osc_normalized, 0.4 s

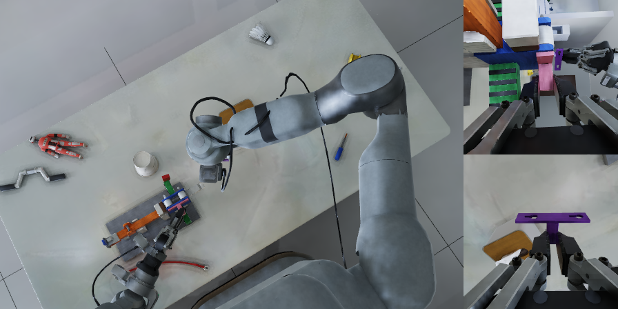R 435 -107 169, 19 -10 -98, 48 88 1, 12. L 337 52 128, 53 -85 -2, 4 0 100, 16. Camera 143 0 1365, 21 -12 -97, -48 -88 0

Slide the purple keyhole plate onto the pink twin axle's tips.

[0.022, 0.366, -0.001, 0.006, 0.006, 0.299, 1.00, 0.000, 0.000, 0.000, 0.000, 0.000, 0.000, 1.00]
